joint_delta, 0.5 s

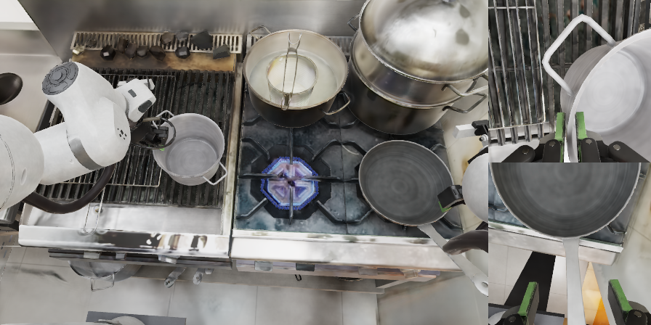R joints -2 -34 -17 -160 -11 126 -21, 327 -412 243, 1 1 -100, 23 -97 -1, 65. L joints 5 -5 -8 -150 -24 154 18, 469 266 167, 17 -18 -97, 1 -98 18, 9. Camera 71 -7 928, 43 6 -90, 7 -100 -3

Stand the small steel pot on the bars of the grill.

R498572474449481618481499 L496552502491395571612491
